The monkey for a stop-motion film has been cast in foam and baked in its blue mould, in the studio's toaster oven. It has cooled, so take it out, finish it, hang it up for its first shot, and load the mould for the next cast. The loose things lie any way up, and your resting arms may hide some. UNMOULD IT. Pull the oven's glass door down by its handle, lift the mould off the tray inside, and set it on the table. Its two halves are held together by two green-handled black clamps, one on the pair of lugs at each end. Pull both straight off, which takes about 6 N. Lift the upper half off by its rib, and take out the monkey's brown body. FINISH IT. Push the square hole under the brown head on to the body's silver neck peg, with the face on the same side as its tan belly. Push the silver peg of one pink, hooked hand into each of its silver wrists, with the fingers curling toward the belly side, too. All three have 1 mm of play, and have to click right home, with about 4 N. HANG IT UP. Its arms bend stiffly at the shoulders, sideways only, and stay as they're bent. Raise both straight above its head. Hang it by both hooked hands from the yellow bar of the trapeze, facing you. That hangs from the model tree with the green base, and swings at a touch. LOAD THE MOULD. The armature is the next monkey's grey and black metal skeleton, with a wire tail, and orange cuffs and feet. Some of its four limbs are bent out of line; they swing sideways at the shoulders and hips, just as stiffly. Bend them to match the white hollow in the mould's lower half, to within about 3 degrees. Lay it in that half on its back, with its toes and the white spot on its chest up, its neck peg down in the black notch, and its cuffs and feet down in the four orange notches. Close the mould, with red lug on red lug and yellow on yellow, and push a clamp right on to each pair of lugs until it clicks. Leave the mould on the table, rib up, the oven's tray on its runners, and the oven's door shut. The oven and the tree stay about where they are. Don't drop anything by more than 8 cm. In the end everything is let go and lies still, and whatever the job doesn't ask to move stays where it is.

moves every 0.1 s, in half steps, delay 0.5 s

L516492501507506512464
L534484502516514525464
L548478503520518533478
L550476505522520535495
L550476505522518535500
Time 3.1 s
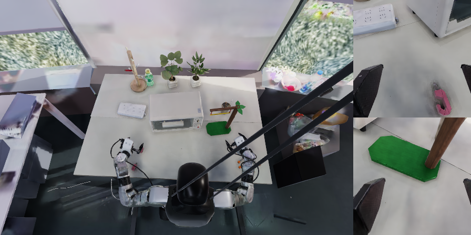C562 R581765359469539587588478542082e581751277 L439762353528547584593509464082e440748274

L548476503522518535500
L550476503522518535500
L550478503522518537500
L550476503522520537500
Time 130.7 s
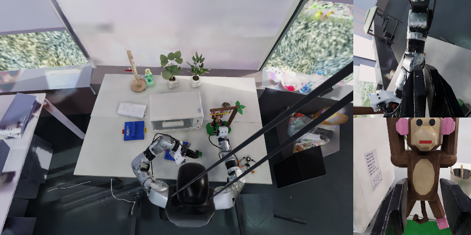C562 R558755383484491598599498516032e573749294 L524729316589536471455579458000e452735310

hold
R500500492
R501502482
R501500476
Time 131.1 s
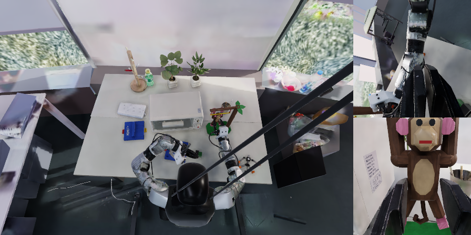C562 R558754384484491598599499516032e574749294 L524729316589536471455579458000e452735310

R503502478
R503500480
R503500478
R505500478
R505500480
R505500486
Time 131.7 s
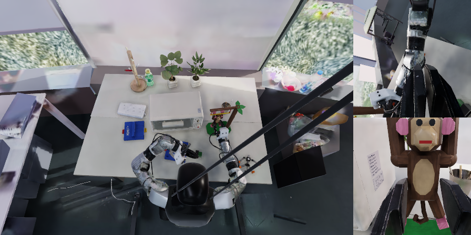C562 R558754381484490598599499516032e575749293 L524729316589536471455579458000e452735310

R504506494
R504512498
R504516500
R504516500
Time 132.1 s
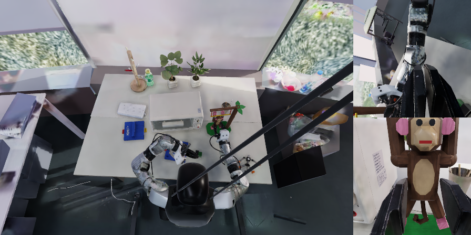C562 R558754378484491598599499516032e577749290 L524729316589536471455579458000e452735310

R502514500
R500512502
R500510502
R502510500
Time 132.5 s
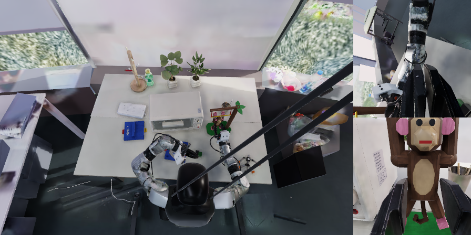C562 R559754377484491598599500516032e577749289 L524729316589536471455579458000e452735310

R502510498
R500510498
R500510498
R500508498
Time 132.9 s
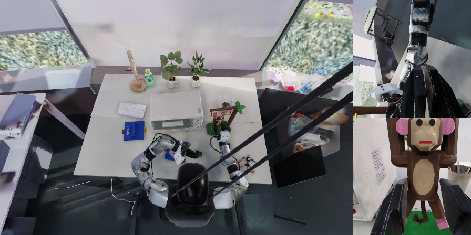C562 R559755377485490598599500515032e576750289 L524729316589536471455579458000e452735310

R500508498
R500508498
R500508498
R502506498
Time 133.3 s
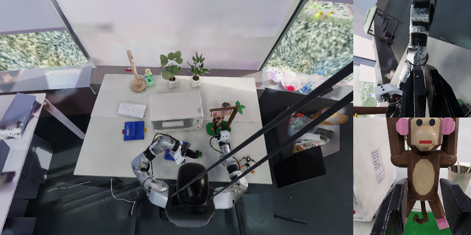C562 R559755377484489598599500516032e576750289 L524729316589536471455579458000e452735310

R502506498
R502504498
R502504500
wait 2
R498490500
R498488500
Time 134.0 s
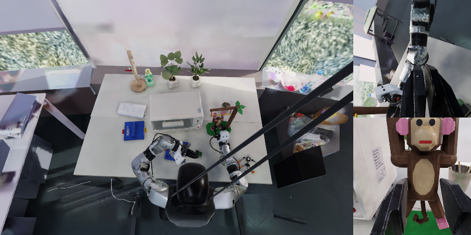C562 R559756377484490598599499516032e576750289 L524729316589536471455579458000e452735310

R498488500
R500492502
R500494502
R500496502
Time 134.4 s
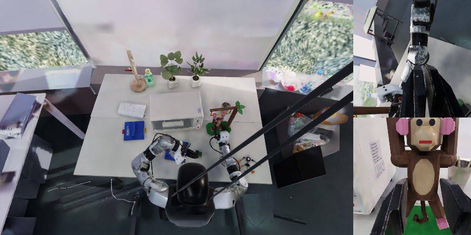C562 R559758377484493598599499516032e576750289 L524729316589536471455579458000e452735310

hold
hold
hold
hold
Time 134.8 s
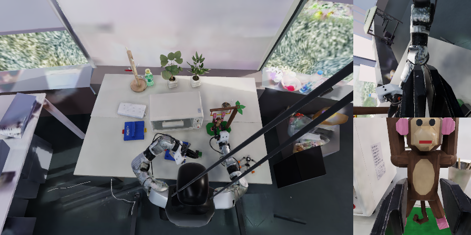C562 R559757377484491598599499516032e576750289 L524729316589536471455579458000e452735310

hold
R500500500500500502516
R500500500500500502516
R500500500500500502513
R500504498
R500506498
R500504498
R500504500
R501506488
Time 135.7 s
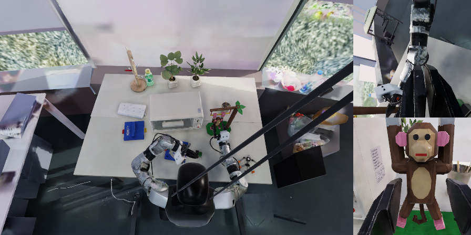C562 R559756377485490598599499515046e576750289 L524729316589536471455579458000e452735310

R505506476
R506504466
R506500462
R509500445
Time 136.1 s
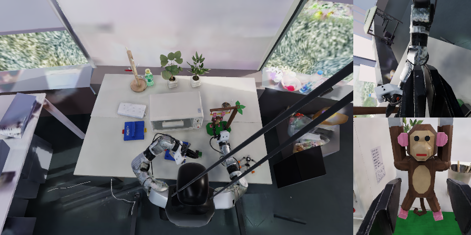C562 R559756377484490598599499516047e576750289 L524729316589536471455579458000e452735310

R510500431502500498500
R507496446
R507490453503490488494
R515492455503484478494
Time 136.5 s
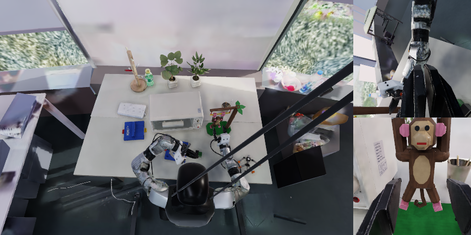C562 R560758373484492598599500516047e578750285 L524729316589536471455579458000e452735310

R521494457500478468500
R516492465500476466500
R518494471498476464500
R520496471498478464500
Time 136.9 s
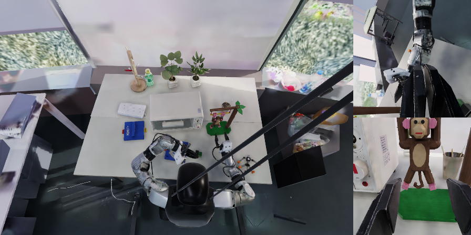C562 R561759363484493598599500516047e582749277 L524729316589536471455579458000e452735310

R524498473498478462500
R526498472498478462500
R526498472498478462500
R526500470498478462500
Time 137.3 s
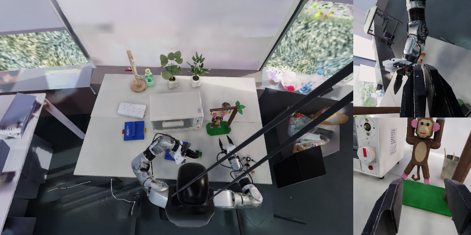C562 R565757356470497595594481529041e588741271 L524729316589536471455579458000e452735310

R528500470498478462500
R530498472496478462500
R530498472496478462500
R530498470498478462500
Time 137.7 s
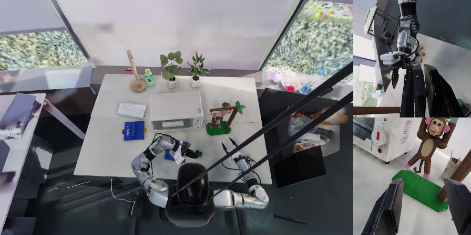C562 R568757352457506590583464542041e591735270 L524729316589536471455579458000e452735310

R530500470498480462500
R532500470498480460500
R532500472496478460500
R532500472496478462500
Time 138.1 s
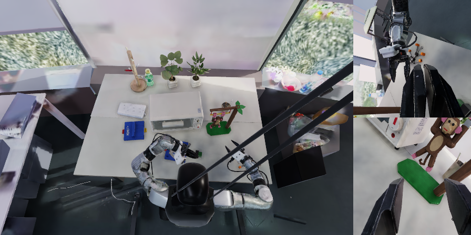C562 R572756346446520581563446556041e593727269 L524729316589536471455579458000e452735310

R534500472496480462500
R532496472498480460500
R533500474498480460500
R533506476498480460500e500496502
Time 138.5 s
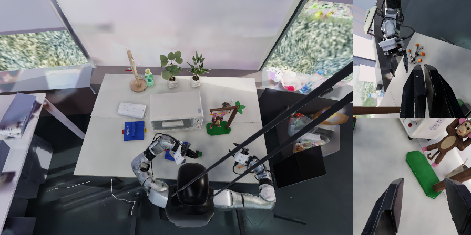C562 R575756341440534572540435565041e594722269 L524729316589536471455579458000e452735310

R533510480498480460500e500504504
R533508484500480460500
R533512484498480460500
R531514484498480460500
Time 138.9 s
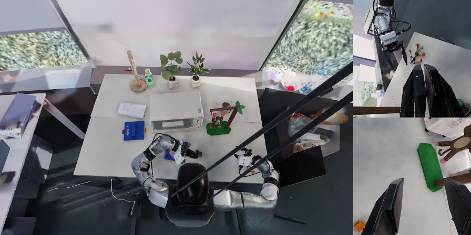C562 R579755336439549562515430570041e594718270 L524729316589536471455579458000e452735310

R531518484498480460500
R531518482498480460500
R533516484498482460500
R531516484498482460500
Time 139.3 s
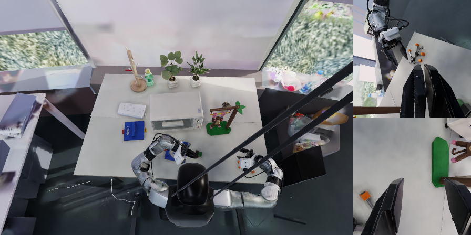C562 R583757332444564553487430570041e594718271 L524729316589536471455579458000e452735310

R531512486500480460500
R529512488500478460500
R531512486498480460500
R529512486500480460500
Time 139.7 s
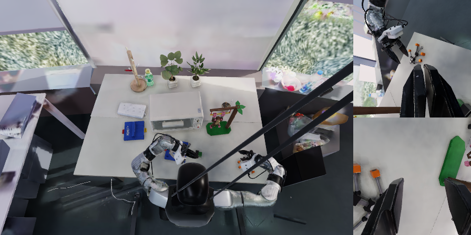C562 R586760330453576545461437567041e594718272 L524729316589536471455579458000e452735310

R527514486498480460500
R529510488500480460500
R529510490500480462500
R529512488500480462500
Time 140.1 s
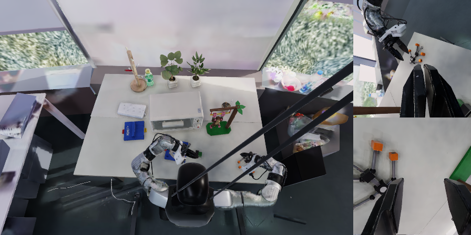C562 R591762328467586539439449561041e593717272 L524729316589536471455579458000e452735310

R527510490500480464500
R523508489500484468500
R521506491500486472500
R521506491498488474500e499494490
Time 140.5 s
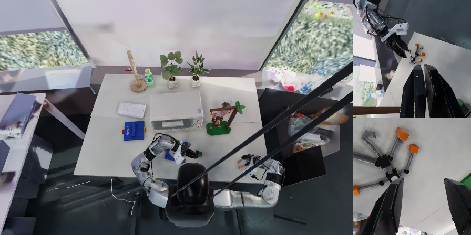C562 R594765325482592534421466551041e594717271 L524729316589536471455579458000e452735310

R522506493498488474500e499494490
R521508491498488474500
R516504497501492482500
R512502495499498490500
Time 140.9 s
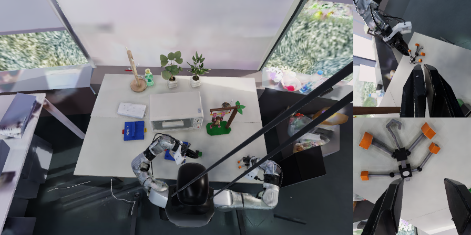C562 R597767323496594533410483540041e594718269 L524729317589536471455579458000e452735310

R510500497
R508500496
R508502496
R508500496
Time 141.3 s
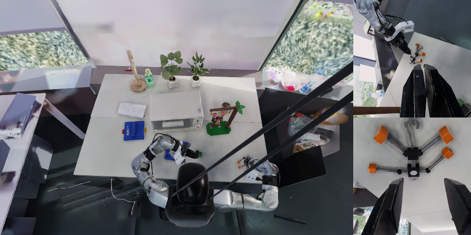C562 R599769322507594532405496531041e594719267 L524729317589536471455579458000e452735310

R508500498
R504500498
hold
hold
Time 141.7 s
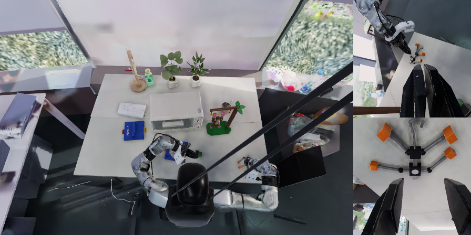C562 R600769322509594533405498530041e594719267 L524729317589536471455579458000e452735310

hold
hold
R507522510500500500487 L494516508490490493500
R513544519502500500487 L487530517481482485500
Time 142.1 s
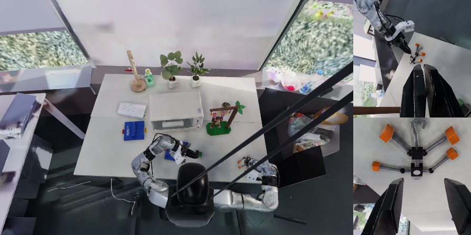C562 R600769322509594532405499531041e594719267 L524729317589536471455579458000e452735310

R517562523500502498493 L483540523477476479500
R517570517 L483536525481474477500
R513556511 L483536525481474477500
R508544504 L483534523479476477500
R504528502 L483534523479476477500
R500518504 L483536521479474477500
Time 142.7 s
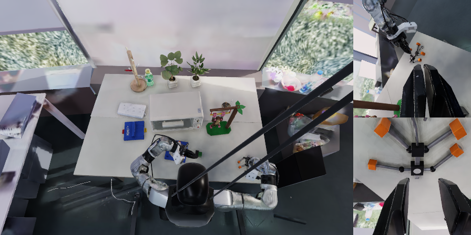C562 R601772325509593534405498531029e594721269 L522733318592528474462577448000e450739306

R500510502500498500472 L483538521479474477500
R498504502500498500472 L483538521479476477500
R496502502500498500482 L483538523479476477500
R496502502500498500482 L481540521477476477500
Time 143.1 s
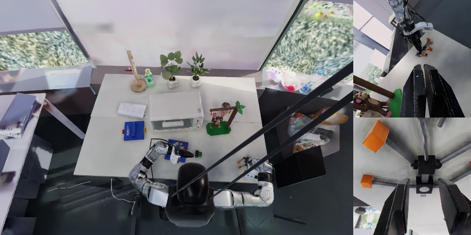C562 R604781327511594533405500533028e593726272 L519740322598513486481571432000e448747298

R496502502500498500482 L481542521477476477500
R496502502 L481542519477476477500
R492472502500498502490 L489524511485484485500
R486442503500498506490 L494508502494492492500
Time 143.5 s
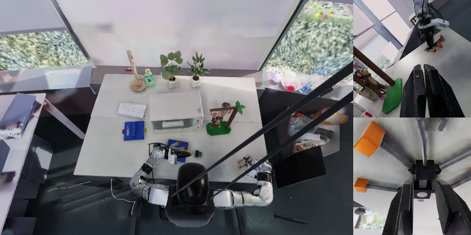C562 R604782327511594532405500532019e593727273 L517747326600500500500563422000e448752291

R486446503502498506490
R462454508505494516490 L500500494
R438458510505490524490 L502500494
R436460508503488524490 L502500494
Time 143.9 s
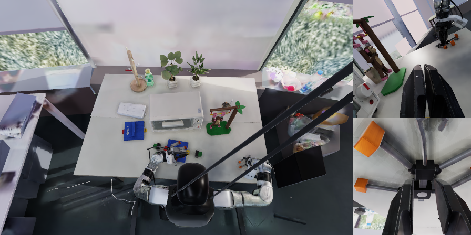C562 R604782327511594532405500532019e593726273 L513755330598487518522549415000e452757285

R430462510506486528490 L502500496
R424464511506486530490 L502498496
R434468510506488528490
R430466510506488528490e500478502
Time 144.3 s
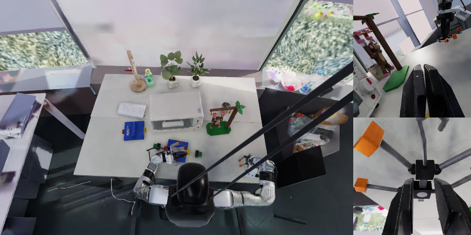C562 R601774327506594533405496530019e593723273 L512756331597486520525547415000e453758285

R426466508506486530490e500478504
R430470508506488528490
R426470510506488532490
R422466511504488532490
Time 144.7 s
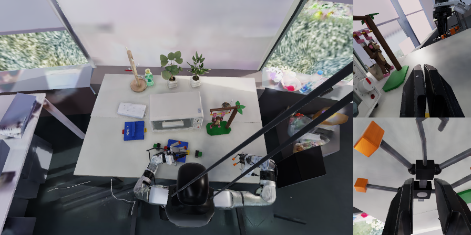C562 R589769329489593535405480523019e593720273 L512756331597486520525547415000e453758284

R432470508504488528490
R430472504502488530490
R424470505504486532490
R430470506504488528490
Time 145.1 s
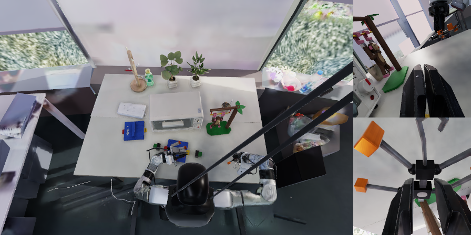C562 R580764330475590536407467516019e593718274 L513755331597485520525547415000e453758284

R430470504504488528490
R424466507504488532490
R432468506504488530490
R432468506502488530490
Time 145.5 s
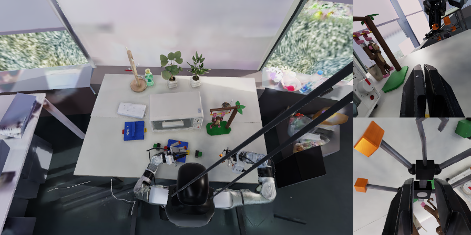C562 R569759332459584536412453509019e593718276 L513755331597485520525547415000e453758284

R426466504504486532490
R432468504504488530490
R432466504504488530490
R426460506504488532490
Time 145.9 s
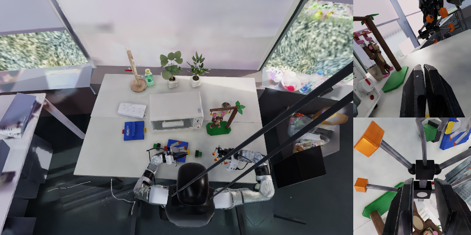C562 R555754333441574534422438501019e593720279 L513755331597485520525547415000e453758284

R434464504504488528490
R436466504504488528490
R436466504504488528490
R434464504504488528490
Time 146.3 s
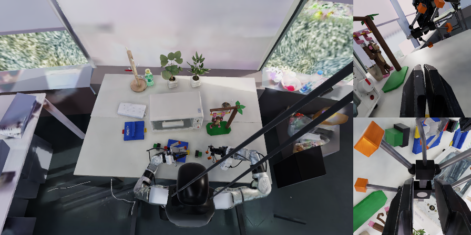C562 R544750334428563531433426494019e592724282 L513755331597485520525547415000e453758284

R458472502501492520490
R466474500501492516490
R468474500503492516490
R464474500503492518490
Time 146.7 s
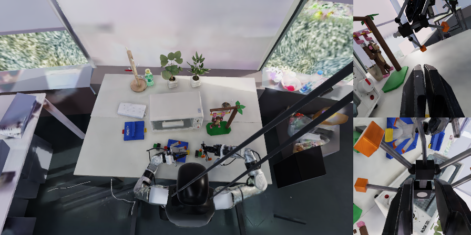C562 R533745336418550527446417488019e590728287 L513755331597485520525547415000e453758284

R470476502503494516490
R476480501503496512490
R480480501503496512490
R478480501503494512490
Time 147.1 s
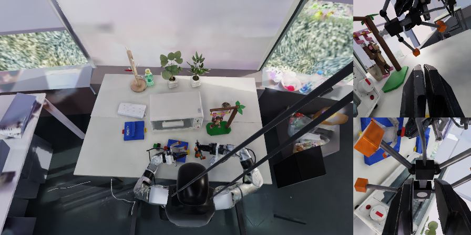C562 R525742336412542524454412485019e587731291 L513755331597485520525547415000e453758284

R478480499503494512490
R480482499503494510490
R486484499502496508490
R490484499502496506490
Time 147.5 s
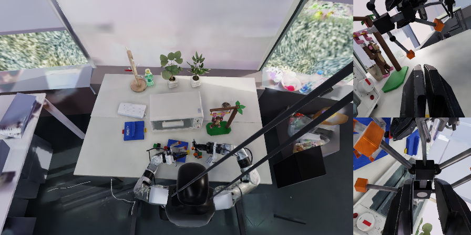C562 R521740337409536522460410484019e585733293 L513755331597485520525547415000e453758284

R494486498
R494486496
R494486496500498506490
R494486496500498506490
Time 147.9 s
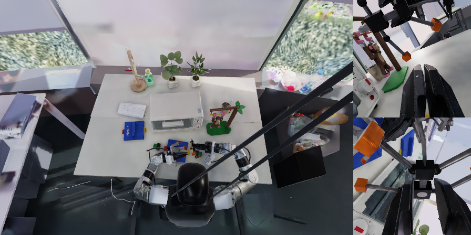C562 R518739337407532520464408483019e584735294 L513755331597485520525547415000e453758284

R494486496
R496490498
R498494498
hold
hold
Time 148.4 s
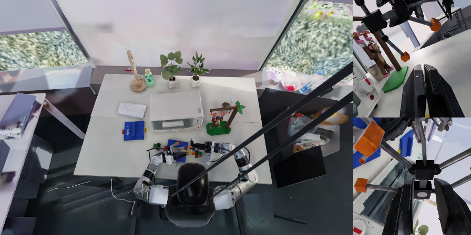C562 R518739337407531520465408482019e584735294 L513755331597485520525547415000e453758284

hold
hold
hold
L500494506512494501526
